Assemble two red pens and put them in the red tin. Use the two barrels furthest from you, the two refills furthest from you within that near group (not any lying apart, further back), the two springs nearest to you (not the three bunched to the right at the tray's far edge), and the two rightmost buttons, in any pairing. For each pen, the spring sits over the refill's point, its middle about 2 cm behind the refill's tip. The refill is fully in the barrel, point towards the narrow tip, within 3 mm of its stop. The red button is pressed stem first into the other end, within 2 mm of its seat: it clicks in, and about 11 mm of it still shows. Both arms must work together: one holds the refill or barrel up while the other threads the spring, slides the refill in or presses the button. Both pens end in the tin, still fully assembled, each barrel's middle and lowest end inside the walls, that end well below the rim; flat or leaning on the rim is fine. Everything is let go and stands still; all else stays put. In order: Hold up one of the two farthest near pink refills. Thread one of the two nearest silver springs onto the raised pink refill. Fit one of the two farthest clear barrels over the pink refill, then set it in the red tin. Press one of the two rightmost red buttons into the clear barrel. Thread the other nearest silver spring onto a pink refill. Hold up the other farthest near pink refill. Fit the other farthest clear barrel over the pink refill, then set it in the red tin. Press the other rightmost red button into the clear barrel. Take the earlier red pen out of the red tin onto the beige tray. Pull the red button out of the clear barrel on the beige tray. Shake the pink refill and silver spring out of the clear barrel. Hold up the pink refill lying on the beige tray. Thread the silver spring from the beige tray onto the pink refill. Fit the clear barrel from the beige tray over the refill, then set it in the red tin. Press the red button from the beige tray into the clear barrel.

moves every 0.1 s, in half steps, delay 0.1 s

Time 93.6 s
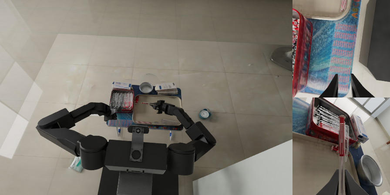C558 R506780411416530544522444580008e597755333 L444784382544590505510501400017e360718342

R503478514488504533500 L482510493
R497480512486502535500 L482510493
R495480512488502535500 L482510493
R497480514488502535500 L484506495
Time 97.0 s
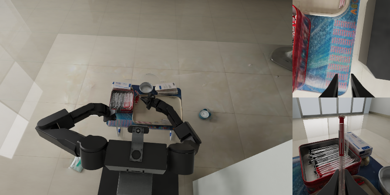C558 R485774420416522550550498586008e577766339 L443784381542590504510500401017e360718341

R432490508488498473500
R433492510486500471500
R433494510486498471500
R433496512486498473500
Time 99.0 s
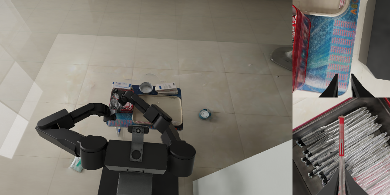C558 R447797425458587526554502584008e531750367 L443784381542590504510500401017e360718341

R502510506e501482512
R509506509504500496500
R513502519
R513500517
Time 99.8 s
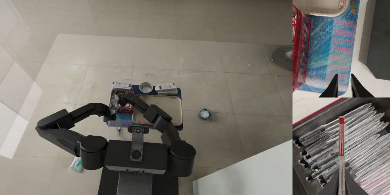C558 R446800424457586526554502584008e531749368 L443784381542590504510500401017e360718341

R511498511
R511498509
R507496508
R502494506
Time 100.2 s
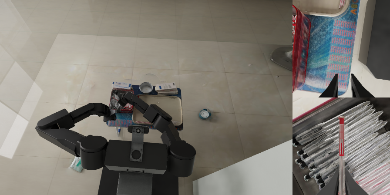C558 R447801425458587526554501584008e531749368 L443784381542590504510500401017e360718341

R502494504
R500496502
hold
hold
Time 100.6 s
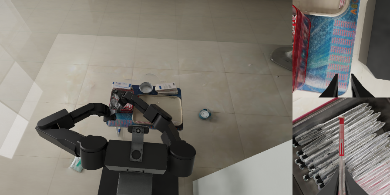C558 R447800425458587526554500584008e531749368 L443784381542590504510500401017e360718341

hold
R500498502500500500514
R502500502500500500514
R500500500500500500510
hold
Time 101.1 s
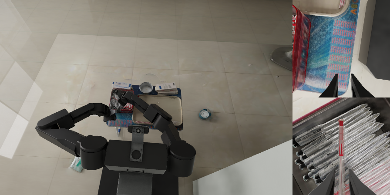C558 R447800426458587527554500584020e531748368 L443784381542590504510500401017e360718341

hold
hold
hold
R500472500
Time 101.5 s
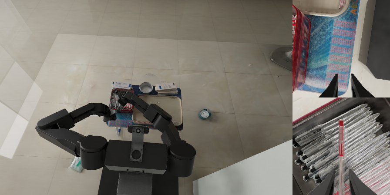C558 R447800426458587527554500584021e531748369 L443784381542590504510500401017e360718341

R500440500
R494432504
R511428509506494506500
R532436504502492502500
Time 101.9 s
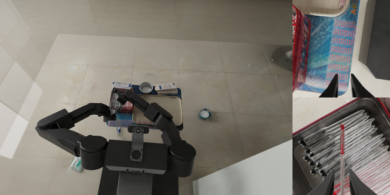C558 R447791425459588525552500585021e534747370 L443784381542590504510500401017e360718341

R537450510
R547468511502492504500
R556486500500484504500e563484506
R583498511502486500500e576484503
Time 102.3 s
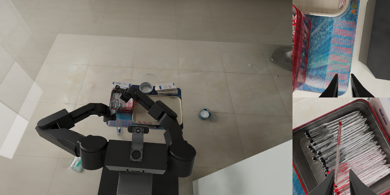C558 R456785424455587521546502589021e542745371 L443784381542590504510500401017e360718341

R565498516504492496500
R549498507502492502500
R546498497500482504500
R576502505500484500500
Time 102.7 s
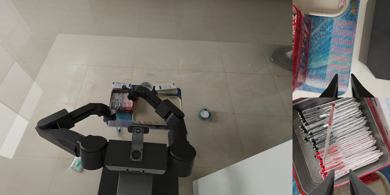C558 R467785425453587517535501594021e552743371 L443784381542590504510500401017e360718341

R567504516
R559504512502496500500
R558504504500486502500
R581508509500486498500
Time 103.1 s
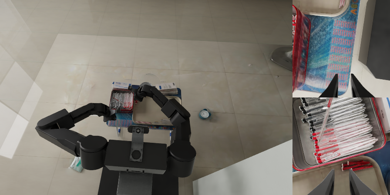C558 R478786425451586513525500597021e561740370 L443784381542590504510500401017e360718341

R571508519
R565510514498496498500
R560508504498486502500
R583510513500490498500
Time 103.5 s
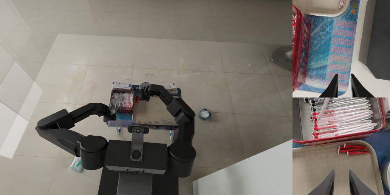C558 R489787426449586508515500599021e567737369 L443784381542590504510500401017e360718341

R571510517
R567514514500496496500 L528504504500504500500
R564516504500486498500 L555508508500506502500
R587518514500490496500 L581510513500508500500
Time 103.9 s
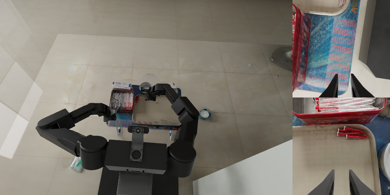C558 R501789426449586504506499600021e572734369 L446786382541591504509500400017e362719344

R571512517 L559504508500508500500
R561522514498498496500 L549504511500506502500
R556534504498486500500 L553508517500504504500
R569542510498486498500 L579510517500508502500
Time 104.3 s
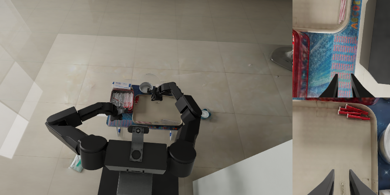C558 R514794427449586500497499600021e574730370 L457787384539592503506500400017e369725352

R545524509498494498500 L559506508500508500500
R516522507498498498500 L551506511500506502500
R506534502500492502500 L551510517500504506500
R514548499498492498500 L579508517500508502500e567536546
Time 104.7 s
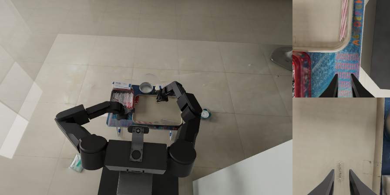C558 R522800428449586496492499600021e573727372 L468789386536593500502500400017e379730360

R510530501 L585512512500510502500e573540543
R498508504 L573522517500506502500
R488494505 L563526514500504502500
R486496503 L541520509
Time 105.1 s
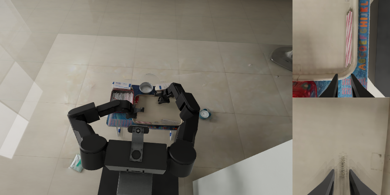C558 R525805428451587495490500600021e570726373 L483791388536593499496501400017e390736367

R486496503 L524528502500502502510
R486496503 L514536503500502504510
R490498503 L518538497496500502505
R496500502 L514526493
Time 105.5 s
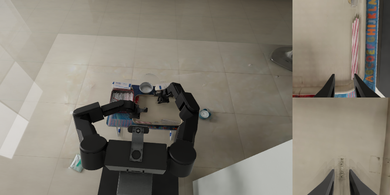C558 R524804428451587495490500599021e569725374 L487796390535594499496501400026e395738369

Re496486506 L508524493
Re496484506 L504524496
R508500499 L505528492
L507526491
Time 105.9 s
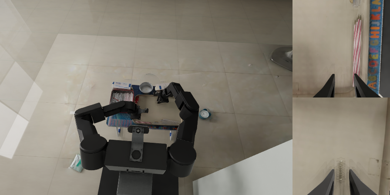C558 R524804429451587495490500599021e568724374 L487799390535594499496501400026e397740369

L507524491
L508522493
R502502498 L507522491
L505516492
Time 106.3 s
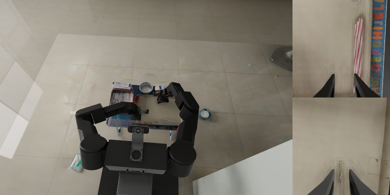C558 R523804429451587495490500599021e568724374 L488802390535594499496501400026e398741369

L505510492
L506508494
L506508494
L505508492
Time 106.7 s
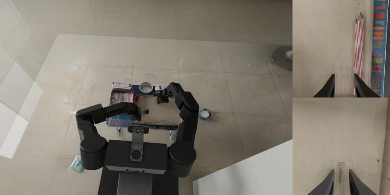C558 R523804428451587495490500599021e568724374 L488803390534594499496500400026e399742369

L505508492
L504506494
L502502498
hold
hold
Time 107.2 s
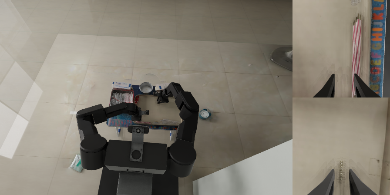C558 R523804428451587495490500599021e568724374 L489803389534594498496500400026e399742369

R504506500 L502504498
R506512498 L504508496
R508516495 L506512494
R510518493 L504512494
R508520493 L502506498
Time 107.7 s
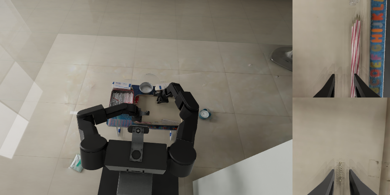C558 R523805429449586495489499599021e568724374 L489805388534594498495500400026e400743369

R508520493
R506520496
R504520496
R504516494
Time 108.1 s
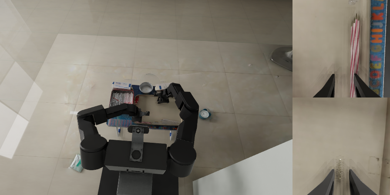C558 R525806429450586496490499600021e568724374 L489805388534594498495500400026e400743368

R495512492
R491510493498500500495
R491510493498500500495
R491510493498500500490
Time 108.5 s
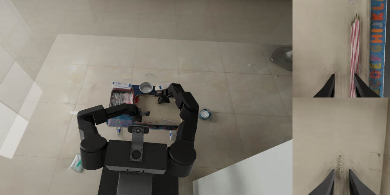C558 R526806429451587496490500600017e568724375 L489805388534594498495500400026e400743368

R492510495498500500491
R493510492498498500493
R493510492498498500495
R494508494498500500495
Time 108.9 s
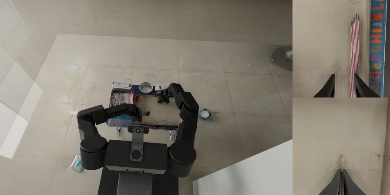C558 R525806429450587496490499600003e568724375 L489805388534594498495500400026e400743368

R500508494
R500508494
R502510494
R502508494498500500505
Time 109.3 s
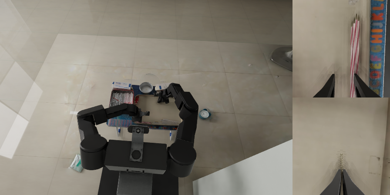C558 R524806429450586496491499600003e567724375 L489805388534594498495500400026e400743368

R500508496
R500506496
R502506496
R500506496
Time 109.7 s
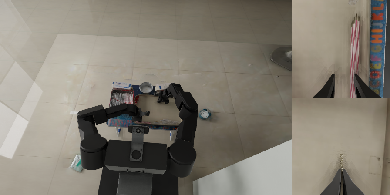C558 R524806429449586496491500600003e567724375 L489805388534594498495500400026e400743368

R500506496
R500506496
R502506496
R502506496
R500506496
R500506496
R500506496
R502506496
R502504496500500498518
R500500496500500498518 L500498502
R500500500500500500512 L500500500
R500500500500500500500
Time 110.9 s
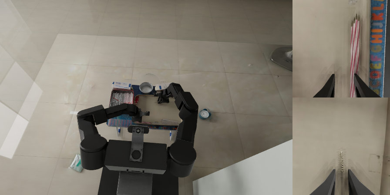C558 R525806429451587496491500600018e567724375 L489805388534594498495500400026e400743368

hold
hold
hold
hold
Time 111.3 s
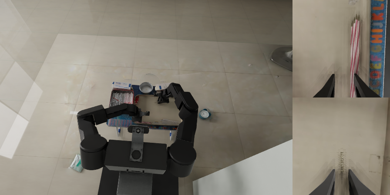C558 R525806429451587496491500600018e567724375 L489805388534594498495500400026e400743368

R500492500 L500500500
R498484500 L500498502
R500484500
R496484502502498504500
R488486501500494506500 L500500504
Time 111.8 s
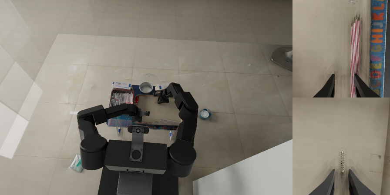C558 R524806429453588495491501600019e567725375 L489805388534594498495500400026e400743368

R492486503502496504500
R493484509504496502500
R487480509502494504500
R491484509
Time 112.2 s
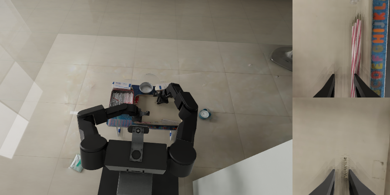C558 R523806428450587493489501599019e567725375 L489806388534594498496500400026e400743369

R489480513
R489480513
R491480513
R495480512
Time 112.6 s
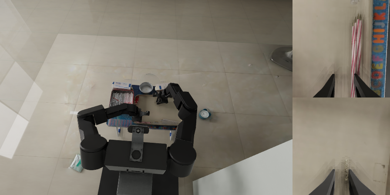C558 R522806427451587493488502599019e566724375 L489806389534594498496500400026e400743369

R495480512
R495484510
R497486508
R501488510
R503490508
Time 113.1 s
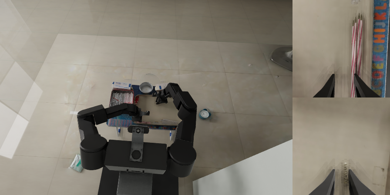C558 R521805428450586493487501599019e565724375 L489806389534594499496500400026e400743369

R506494504
R504498502
R504498502
R504500502
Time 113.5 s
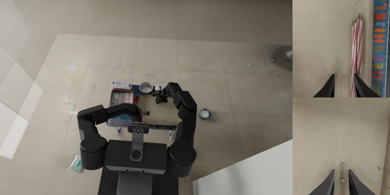C558 R521805428450586493487501599019e565724376 L489806389534594499496500400026e400743369

R504498502
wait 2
R502506500 L500498500
R502512500 L500496500
R504514500
R506514500
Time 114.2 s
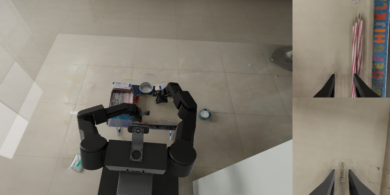C558 R522805429450586493487500599019e565723376 L489805389534594499496500400026e400743369

R500512498 L500498500
R494512496 L500500500
R492512497
R494512496 L500504500
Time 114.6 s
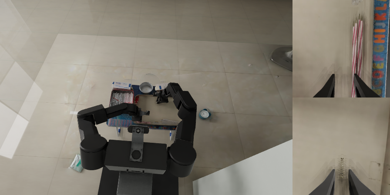C558 R522806429450586494487500599019e565723376 L489805389534594499495500400026e400743369

R494512496 L500508500
R496510496 L500510500
R496510496 L498512500
R496508496 L500510498
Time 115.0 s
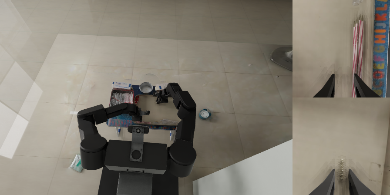C558 R522806429450586493487500599019e564724376 L489805389535594498496500400026e400743369

R496510494 L500508498
R496508496 L500508498
R496506496 L498508498
R496504498 L498508498
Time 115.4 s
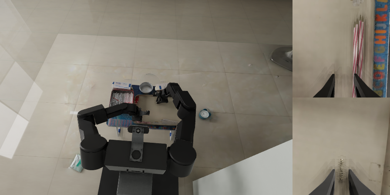C558 R522806429450586493487500599019e564723376 L490805389535594498496500400026e400743369

R496504498 L498506498
R496504498 L500506496
R496504498 L500506496
R496504498 L500506496
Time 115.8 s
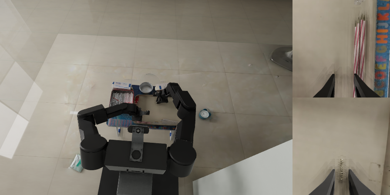C558 R522806429450586494487500599019e564723376 L490806390535594499496500400026e400743369

R496504498 L500504496
R496504498 L498504496
R496502498 L500504496
R496502498 L498504496
R496502498 L498504496
R496502496 L498504496
R496502496500500502495 L498504496498500500495
R496502496500500502495 L500502498498500500495
R500504496500500502491 L498502498500500500490
R500504494498500502492 L498502498500500500490
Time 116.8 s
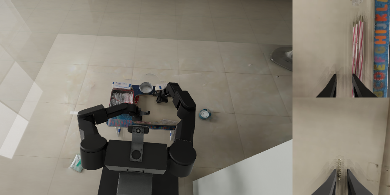C558 R522806430451587494488499599011e563723376 L490806389535594498495500400018e400743369

R500504494498500502495 L498502500500500502491
R502506494500500500495 L496502502
R502504496500500500495 L496502502
R500504494 L494502504
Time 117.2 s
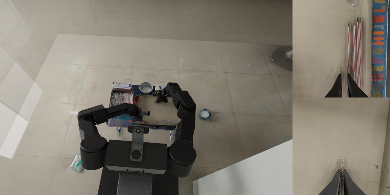C558 R521806430450587494487499599005e563723376 L490806389535594498494500400008e401743369

R508506495498502500505 L494502504
R508504497 L496502502
R508504497 L496502504
R508504497 L496502502
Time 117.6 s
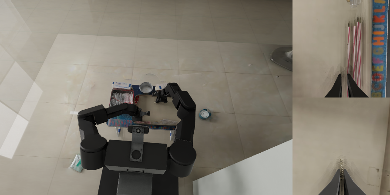C558 R520806429449586494487499599005e563724376 L490806389535594498494500400008e401743369

R508504499 L496502502
R508504499 L496502504
R504502500 L496502502
R504502500 L496502502
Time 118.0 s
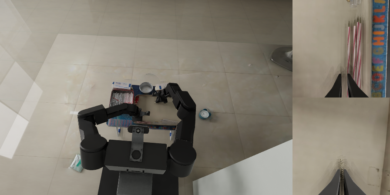C558 R520806429449586494487499599005e564724376 L490806389535594498494500400008e401743369

R504502500 L496502502
R504502500 L496502502
R504502500 L496502502
L496502502
R504502500 L496502502
L496502502
L496502504
L496496502
L496490502
L496486500
L500484498
L502484494
L499486492
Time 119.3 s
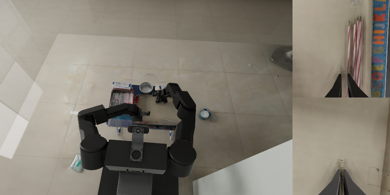C558 R520806429449586494487499599005e564724376 L490806388533594499495500400008e401743369

L501488492
L500490494
L500494498
L500496498
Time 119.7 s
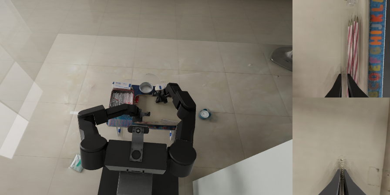C558 R520806429449586494487499599005e564724376 L490806387533594498495500400008e401744369

L498500498
L498502498
L498504496
L496506496
L496506496
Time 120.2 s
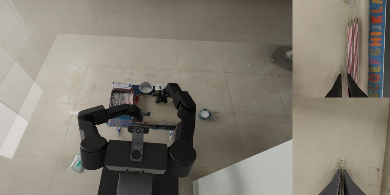C558 R520806429449586494487499599005e564724376 L491806388534594499495501400008e401744369

L496506496
L494506496
L494506496
L494506496
L494506496
L494506496
L496506496
L494506496
L494506496
L494506496
L494506496
L494506496
L496506502
L496504506
L497504512
L495504516
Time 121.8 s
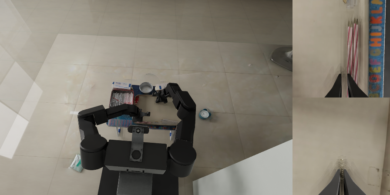C558 R520806429449586494487499599005e564724376 L491806388535594498493501400008e401743369

L495504522
L496504524
L493504522
L493504516
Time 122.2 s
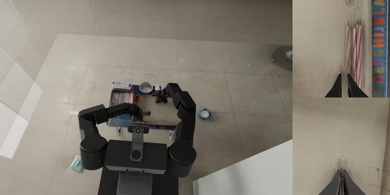C558 R520806429449586494487499599005e564724376 L491806389535593498493500400008e402743369

L491496513
L491488513
L493480512
L495472510
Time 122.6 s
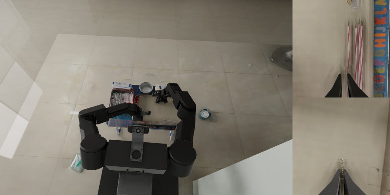C558 R520806429449586494487499599005e564724376 L491806389534594497494499400008e402743370

L499474510
L499476512
L501476512
L501476512
